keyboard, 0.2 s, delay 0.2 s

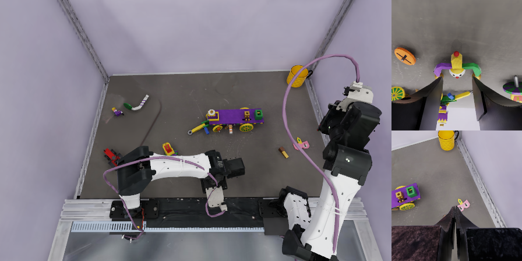R 399 606 382, 31 39 86, 94 0 -34, 0. L 24 888 296, -2 99 13, -99 0 -16, 43. Camera 954, -4 87 49, 100 4 0

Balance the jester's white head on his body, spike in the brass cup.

L> a1 f12 w2
